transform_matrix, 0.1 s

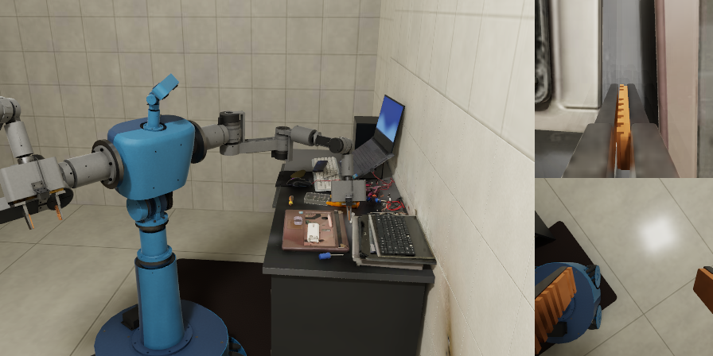R 263 -492 321, 38 -1 -93, -2 -100 0, 68. L 525 578 34, 23 -20 -95, -84 -54 -9, 0. Base. Head 36 52. Camera 1409 -946 834, -62 71 -34, 76 66 0
right matrix: 0.926 -0.016 0.376 0.263 -0.013 -1.000 -0.010 -0.492 0.376 0.005 -0.926 0.321; gripper: 0.068
left matrix: 0.498 -0.836 0.232 0.525 -0.816 -0.542 -0.203 0.578 0.295 -0.088 -0.951 0.034; gripper: 0.000
base: 0.000 0.000 0.000
head: 0.621 0.900

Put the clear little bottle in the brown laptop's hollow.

right matrix: 0.926 -0.016 0.376 0.263 -0.013 -1.000 -0.010 -0.491 0.376 0.005 -0.926 0.321
left matrix: 0.496 -0.840 0.221 0.521 -0.818 -0.538 -0.207 0.575 0.292 -0.078 -0.953 0.042; gripper: 0.021
base: 0.000 0.000 0.001
head: 0.619 0.899
